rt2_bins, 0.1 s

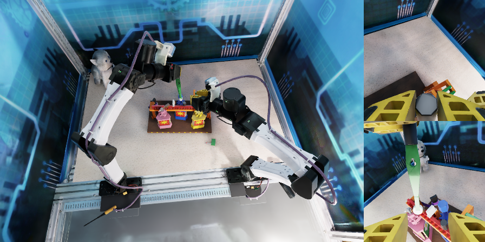R 272 -74 321, 69 69 -24, 63 -73 -28, 35. L 352 -5 391, 47 -69 -55, -62 -70 35, 16. Camera -185 9 982, 46 -2 -89, -9 -100 -2

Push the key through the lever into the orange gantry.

0 126 125 124 127 135 128 159 125 125 135 126 126 121 255
